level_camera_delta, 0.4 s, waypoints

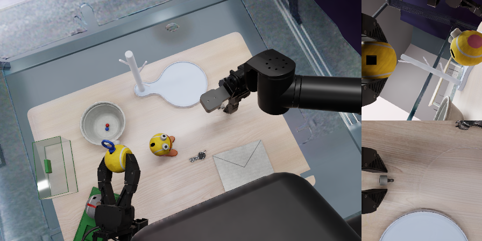R 149 890 286, -5 100 -3, -51 0 86, 30. L -155 697 85, 5 -10 99, -91 41 9, 56. Camera 904, 0 97 25, 100 0 0

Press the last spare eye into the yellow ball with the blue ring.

R500500501500500500496 L500500500500500500484
